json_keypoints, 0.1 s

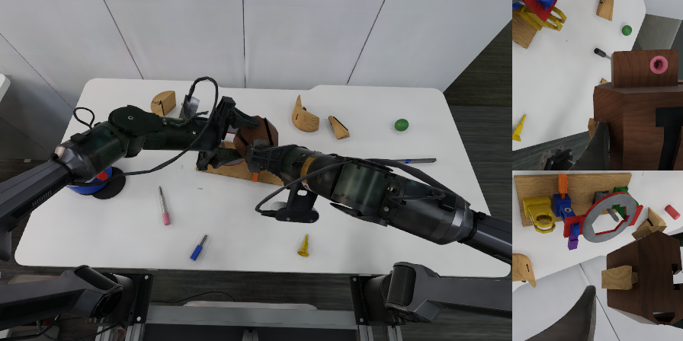R 232 -38 330, 59 39 -71, -6 90 44, 91. L 288 20 308, 29 -80 -52, 39 -40 83, 78. Camera -12 3 765, 44 -2 -90, 0 -100 2
{"right": {"points": [161.0, -84.6, 415.0, 235.8, -87.9, 305.9, 228.7, 11.8, 354.8]}, "left": {"points": [253.5, 116.5, 371.0, 307.2, 0.5, 349.0, 269.0, 40.1, 267.3]}}

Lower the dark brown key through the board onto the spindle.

{"right": {"points": [173.4, -77.3, 402.4, 249.4, -79.1, 294.0, 241.4, 20.4, 344.5]}, "left": {"points": [253.5, 116.5, 371.0, 299.2, 8.7, 331.9, 277.0, 31.8, 284.4]}}
